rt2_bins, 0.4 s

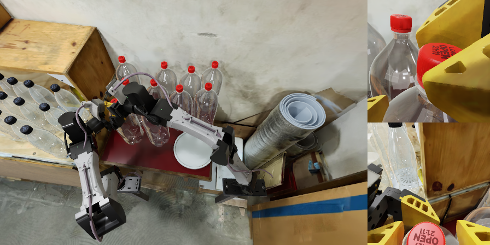R 262 277 346, 41 85 -33, 90 -43 1, 46. L 258 282 295, 80 -60 -9, -59 -80 14, 72. Camera -145 -4 913, 49 0 -87, 2 -100 1

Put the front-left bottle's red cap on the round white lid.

0 127 129 128 128 128 128 130 128 128 128 128 128 128 67
